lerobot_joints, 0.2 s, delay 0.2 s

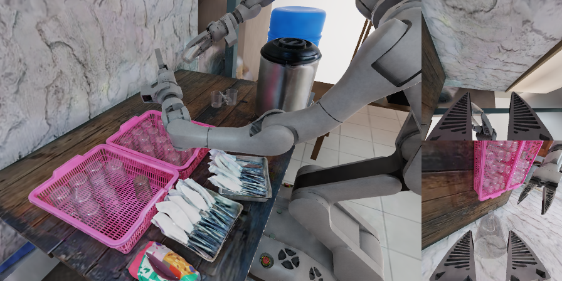R joints 74 -58 -143 -84 -34 25 -13, 713 -188 370, 62 60 -50, -15 72 68, 84. L joints 20 4 -15 -58 -102 65 0, 729 40 380, 64 -73 24, -3 28 96, 92. Camera 150 787 681, 35 -72 -60, -90 -43 0
{"right_j1.pos": 74.0, "right_j2.pos": -58.0, "right_j3.pos": -143.2, "right_j4.pos": -84.4, "right_j5.pos": -33.9, "right_j6.pos": 25.4, "right_j7.pos": -13.2, "right_grip.pos": 70, "left_j1.pos": 19.9, "left_j2.pos": 4.0, "left_j3.pos": -14.9, "left_j4.pos": -57.7, "left_j5.pos": -102.1, "left_j6.pos": 64.6, "left_j7.pos": -0.2, "left_grip.pos": 76}

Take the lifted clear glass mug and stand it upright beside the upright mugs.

{"right_j1.pos": 82.3, "right_j2.pos": -56.5, "right_j3.pos": -151.9, "right_j4.pos": -90.3, "right_j5.pos": -19.1, "right_j6.pos": 21.8, "right_j7.pos": 14.1, "right_grip.pos": 64, "left_j1.pos": 21.3, "left_j2.pos": 9.4, "left_j3.pos": -12.0, "left_j4.pos": -61.4, "left_j5.pos": -104.5, "left_j6.pos": 64.5, "left_j7.pos": 0.9, "left_grip.pos": 77}
